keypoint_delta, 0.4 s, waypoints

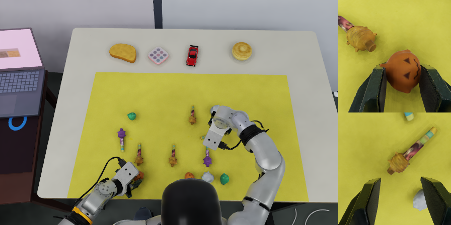R 179 910 364, 7 99 14, -88 0 48, 46. L -106 952 205, 55 70 45, 66 -3 -75, 30. Camera 972, 0 90 43, 100 0 0

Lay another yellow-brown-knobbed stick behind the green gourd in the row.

R500500500503500498495500502 L500500498509502490488502513
